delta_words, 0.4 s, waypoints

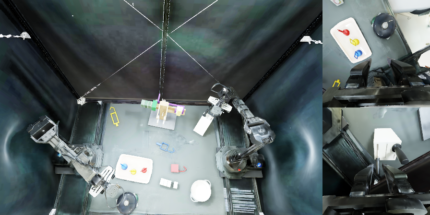R 387 1097 494, -12 96 -27, -84 5 54, 24. L -253 1081 61, 18 98 -12, -55 0 -84, 50. Camera 1227, 3 90 44, 100 -3 0

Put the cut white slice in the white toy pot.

R right 2 up 10 away 4 tipaway 0 open 2 L tipaway 0 open 1
